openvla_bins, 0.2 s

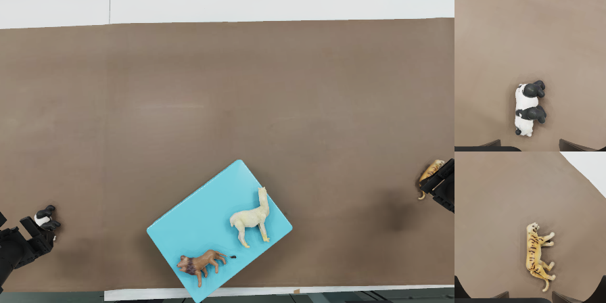R 539 100 771, 31 -28 91, 80 59 -10, 55. L -496 236 767, -19 -32 93, 92 -40 4, 74. Camera 865, -1 -14 -99

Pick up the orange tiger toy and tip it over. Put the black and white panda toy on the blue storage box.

141 116 143 129 128 128 187 122 116 145 128 129 130 254
